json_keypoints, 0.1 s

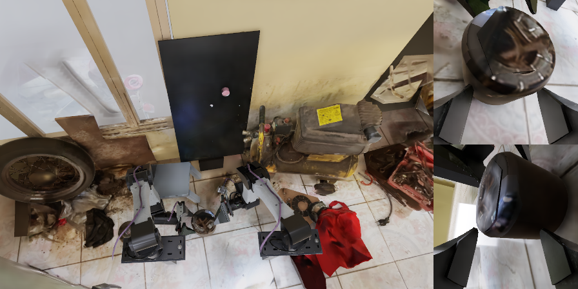R 173 9 80, -24 94 -22, 52 -6 -85, 86. L 158 126 72, -1 -96 -29, -95 -8 29, 86. Camera -112 34 1413, 46 -3 -89, -4 -100 1
{"right": {"points": [202.8, -103.8, 106.5, 145.8, 12.9, 124.8, 201.1, 6.1, 35.0]}, "left": {"points": [158.2, 241.1, 105.9, 106.9, 121.8, 86.9, 208.3, 130.4, 56.3]}}

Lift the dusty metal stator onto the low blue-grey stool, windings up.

{"right": {"points": [204.5, -106.2, 103.5, 139.4, 6.9, 118.7, 199.5, 2.8, 30.3]}, "left": {"points": [145.8, 242.6, 107.7, 97.2, 122.6, 85.4, 199.8, 133.9, 57.2]}}
